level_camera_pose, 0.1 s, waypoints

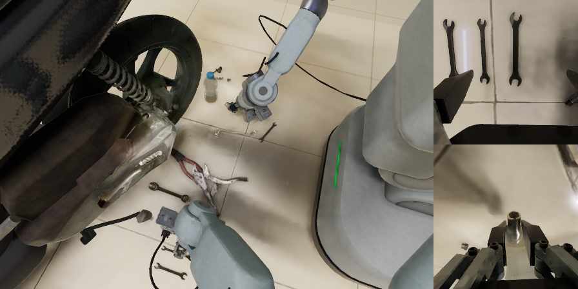R 59 893 633, -30 87 40, -80 0 -61, 19. L -103 864 119, -20 98 6, 31 0 95, 101. Camera 956, 0 89 46, 100 0 0
R515723408470587540420500439019 L474716280480598506531500595101

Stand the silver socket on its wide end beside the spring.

R515723409470587538419497442000 L474716280480598506529500596101
